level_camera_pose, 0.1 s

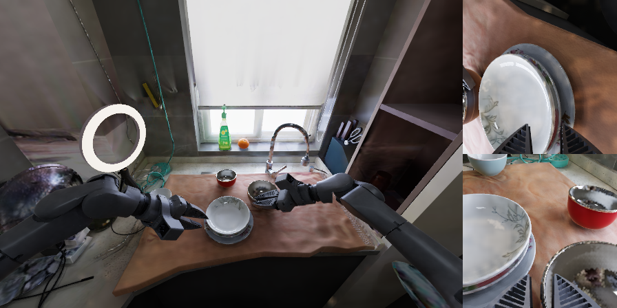R 112 581 508, -70 61 38, 42 -9 90, 21. L -112 544 385, 53 77 36, -62 64 -45, 30. Base. Camera 650, 0 55 84, 100 0 0
R528645377430561538542491590021 L472636346553577536438564455030 B500500500

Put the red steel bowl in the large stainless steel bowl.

R529644378431561539542490590022
